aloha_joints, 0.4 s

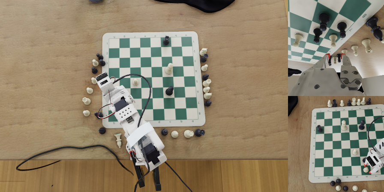R joints -28 -45 63 40 -269, 160 93 63, 48 26 -84, -45 89 2, 23. Camera 1 0 715, 20 -2 -98, -7 -100 1
[-0.496, -0.782, 1.092, 0.690, -4.701, 0.20]

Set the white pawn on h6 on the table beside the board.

[-0.486, -0.526, 1.019, 0.640, -4.697, 0.21]
